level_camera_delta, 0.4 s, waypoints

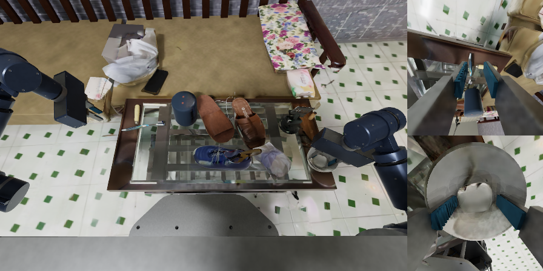R 453 705 263, 2 100 4, 87 0 -50, 60. L -391 602 399, 21 96 18, -27 -11 96, 24. Base. Head 0 63. Camera 751, 0 89 46, 100 0 0

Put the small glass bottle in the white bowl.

R504451516508491499499 L500500500500500500499 E500500
